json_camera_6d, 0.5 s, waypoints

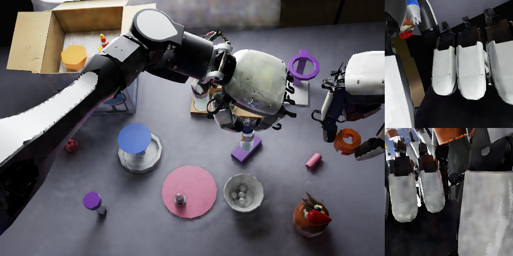R 230 24 612, -50 86 13, 79 51 -34, 31, tips 40 99 68, 43 42 73, 22 73 5, 37 71 -9, 48 71 -25. L 94 -1 695, 4 92 40, 100 -1 -7, 12, tips 45 -89 67, 44 -50 70, 22 -72 11, 34 -72 -3, 47 -70 -18. Camera 712, -8 -47 -88
{"right": {"position": [0.230, 0.024, 0.612], "rotation": [0.360, 0.068, 0.930, 0.790, 0.508, -0.343], "gripper": 0.031, "thumb": [0.040, 0.099, 0.068], "index": [0.043, 0.042, 0.073], "middle": [0.022, 0.073, 0.005], "ring": [0.037, 0.071, -0.009], "little": [0.048, 0.071, -0.025]}, "left": {"position": [0.094, -0.001, 0.695], "rotation": [0.065, -0.397, 0.916, 0.997, -0.008, -0.075], "gripper": 0.012, "thumb": [0.045, -0.089, 0.067], "index": [0.044, -0.050, 0.070], "middle": [0.022, -0.072, 0.011], "ring": [0.034, -0.072, -0.003], "little": [0.047, -0.070, -0.018]}}

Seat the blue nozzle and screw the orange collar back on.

{"right": {"position": [0.230, 0.024, 0.613], "rotation": [0.360, 0.068, 0.930, 0.790, 0.508, -0.343], "gripper": 0.022, "thumb": [0.040, 0.100, 0.068], "index": [0.043, 0.042, 0.073], "middle": [0.022, 0.073, 0.005], "ring": [0.037, 0.071, -0.009], "little": [0.048, 0.071, -0.025]}, "left": {"position": [0.098, 0.001, 0.703], "rotation": [0.067, -0.397, 0.915, 0.997, -0.007, -0.076], "gripper": 0.002, "thumb": [0.045, -0.089, 0.067], "index": [0.044, -0.050, 0.070], "middle": [0.022, -0.072, 0.011], "ring": [0.034, -0.072, -0.003], "little": [0.047, -0.070, -0.018]}}
